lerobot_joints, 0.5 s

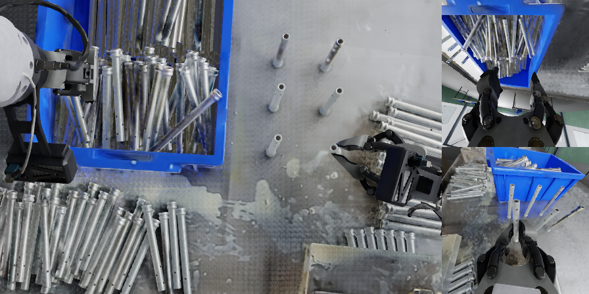R joints 13 -23 -43 -97 -45 -27 -36, 396 -157 90, 24 93 -27, 97 -20 16, 10. L joints -70 -61 65 -106 106 -24 40, 435 200 225, 22 -13 -97, -3 99 -14, 60. Camera 248 -5 968, 16 1 -99, 9 -100 0
{"right_j1.pos": 12.5, "right_j2.pos": -22.9, "right_j3.pos": -43.0, "right_j4.pos": -97.4, "right_j5.pos": -44.9, "right_j6.pos": -27.2, "right_j7.pos": -35.6, "right_grip.pos": 8, "left_j1.pos": -69.9, "left_j2.pos": -60.6, "left_j3.pos": 65.4, "left_j4.pos": -106.5, "left_j5.pos": 105.9, "left_j6.pos": -24.3, "left_j7.pos": 40.3, "left_grip.pos": 50}

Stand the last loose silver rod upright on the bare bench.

{"right_j1.pos": 4.5, "right_j2.pos": -24.7, "right_j3.pos": -42.9, "right_j4.pos": -96.5, "right_j5.pos": -36.2, "right_j6.pos": -21.5, "right_j7.pos": -42.2, "right_grip.pos": 0, "left_j1.pos": -69.9, "left_j2.pos": -60.6, "left_j3.pos": 65.4, "left_j4.pos": -106.5, "left_j5.pos": 105.9, "left_j6.pos": -24.3, "left_j7.pos": 40.3, "left_grip.pos": 50}
